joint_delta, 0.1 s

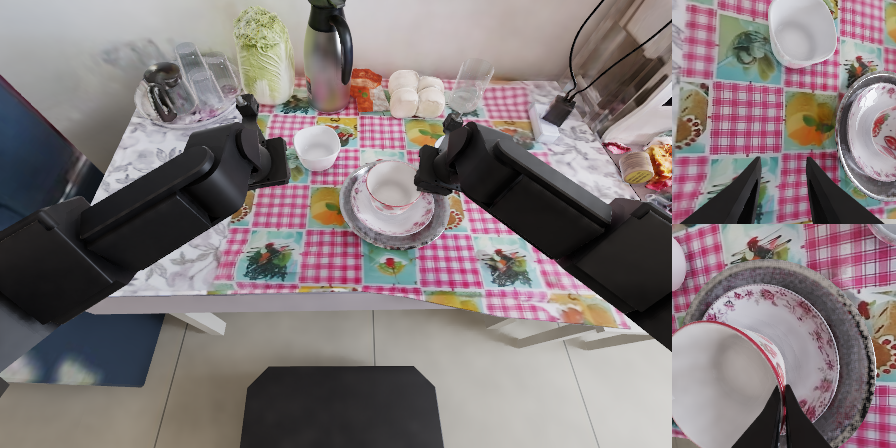R joints -35 29 52 -95 -62 -54 64, 578 -150 115, 29 22 -93, -13 -96 -27, 3. L joints 36 -30 -56 107 58 59 -58, 570 127 163, 47 -23 -85, 0 -97 26, 34. Torso joints 40. Base. Camera 218 25 591, 50 -1 -87, 0 -100 1

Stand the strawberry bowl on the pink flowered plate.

R505500500503500504495497 L500500500500500500500501
